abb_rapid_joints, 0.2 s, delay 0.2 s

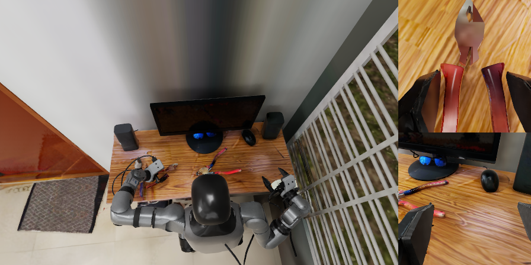R joints 15 -16 -72 -38 23 47 81, 168 -283 151, 89 38 -26, 39 -92 -2, 80. L joints -73 102 -97 -7 -59 -2 -37, 249 209 44, 31 -57 -76, -89 -46 -1, 60. Camera -95 48 1098, 46 -3 -89, -8 -100 -1
T_ROB_R: MoveAbsJ [15.2,-16.5,-71.8,-38.1,22.7,46.6,81.0], vmax, fine, tool0;
T_ROB_R: g_MoveTo 79.8;
T_ROB_L: MoveAbsJ [-72.8,101.5,-97.1,-7.2,-58.8,-2.2,-37.5], vmax, fine, tool0;
T_ROB_L: g_MoveTo 60.1;

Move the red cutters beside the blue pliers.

T_ROB_L: MoveAbsJ [-74.7,103.2,-95.6,-8.9,-60.4,0.2,-39.6], vmax, fine, tool0;
T_ROB_L: g_MoveTo 19.8;
